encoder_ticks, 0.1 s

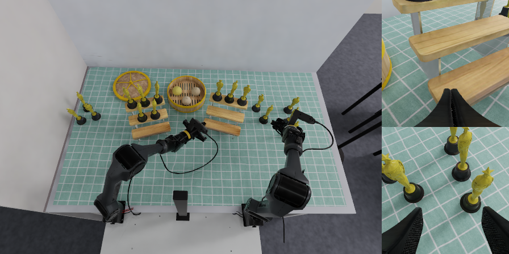R joints -26 87 -54 0 19 3, 371 -474 165, 61 -34 -71, -48 -88 0, 61. L joints -46 122 -69 0 -26 0, 408 -92 83, 66 -65 -38, -70 -71 0, 0. Camera -89 -18 1022, 46 -1 -89, 2 -100 2
1749,3039,1430,2050,2265,2087,61,1530,3432,1269,2050,1756,2046,0

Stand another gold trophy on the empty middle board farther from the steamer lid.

1715,3053,1397,2047,2292,2088,62,1533,3434,1263,2055,1755,2041,0
